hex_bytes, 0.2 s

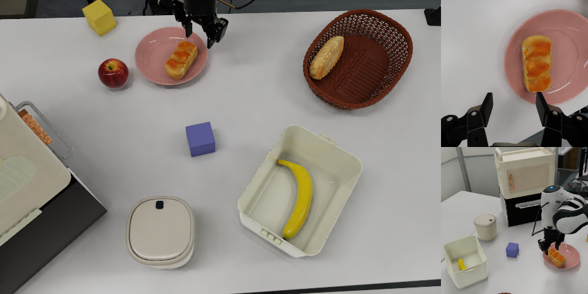R -41 735 641, -4 100 0, -85 -4 53, 61. Camera 858, 1 91 42, 100 -2 0

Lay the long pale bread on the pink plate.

72E6C47CC7D48038234F2
